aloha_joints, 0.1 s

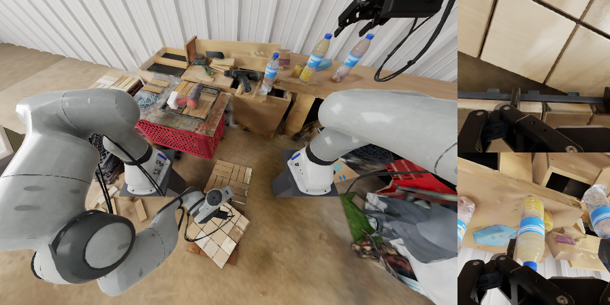R joints -4 -63 -7 -161 -2 126 -7, 348 -438 780, 46 1 -89, -1 100 0, 88. L joints 8 -91 -151 -111 -117 151 -35, -114 53 63, 15 -3 -99, 23 97 0, 88. Camera -261 1 987, 48 0 -88, 0 -100 0
[0.138, -1.593, -2.644, -1.939, -2.038, 2.642, -0.607, 1.00, -0.064, -1.095, -0.117, -2.812, -0.038, 2.191, -0.123, 1.00]

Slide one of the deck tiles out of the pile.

[0.147, -1.604, -2.635, -1.943, -2.071, 2.623, -0.561, 1.00, -0.064, -1.095, -0.117, -2.812, -0.038, 2.191, -0.123, 1.00]
